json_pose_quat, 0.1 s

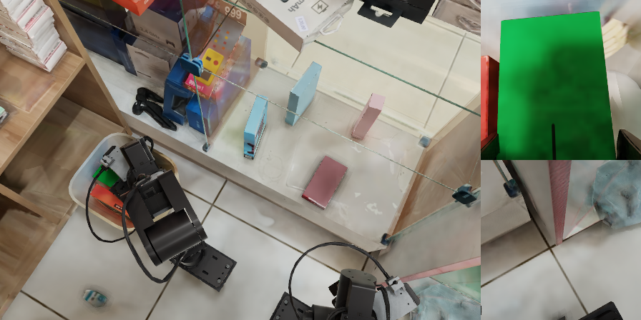R 92 -215 171, 53 -27 -81, -45 -90 1, 98. L 69 420 -9, -8 62 -78, 99 -2 -13, 67. Camera -73 -11 1065, 30 18 -94, 51 -86 0
{"right": {"position": [0.092, -0.215, 0.171], "rotation": [0.075, 0.926, -0.216, 0.302], "gripper": 0.098}, "left": {"position": [0.069, 0.420, -0.009], "rotation": [0.269, -0.690, -0.645, -0.190], "gripper": 0.067}}

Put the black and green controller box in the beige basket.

{"right": {"rotation": [0.076, 0.926, -0.216, 0.301]}, "left": {"position": [0.078, 0.429, 0.015], "rotation": [0.267, -0.688, -0.640, -0.214]}}
